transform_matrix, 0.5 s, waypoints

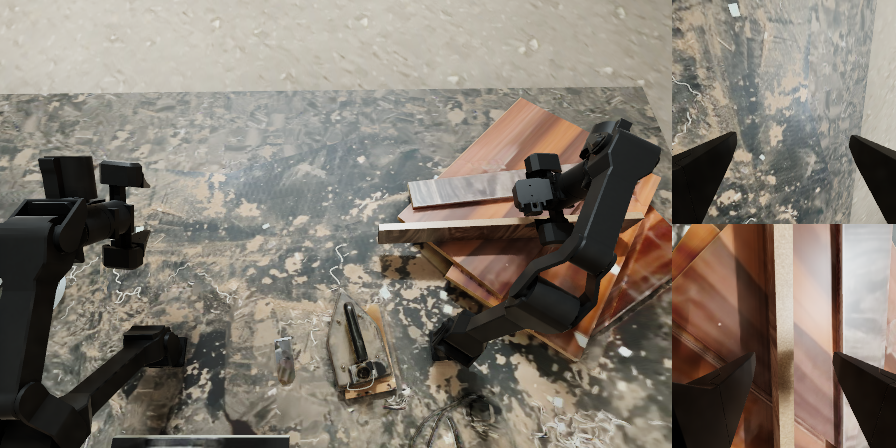R 263 -476 187, 6 7 -100, 100 -1 6, 59. L 257 304 241, 53 -4 -85, 84 -11 53, 85. Camera -16 -50 861, 36 -2 -93, -2 -100 1
right matrix: 0.008 0.998 0.059 0.263 0.998 -0.012 0.067 -0.476 0.068 0.058 -0.996 0.187; gripper: 0.059
left matrix: 0.115 0.840 0.530 0.257 0.993 -0.111 -0.039 0.304 0.026 0.531 -0.847 0.241; gripper: 0.085

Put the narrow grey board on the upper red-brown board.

right matrix: 0.010 0.997 0.073 0.264 0.997 -0.016 0.070 -0.476 0.071 0.072 -0.995 0.191; gripper: 0.060
left matrix: 0.114 0.839 0.532 0.257 0.993 -0.110 -0.039 0.304 0.026 0.533 -0.846 0.241; gripper: 0.086
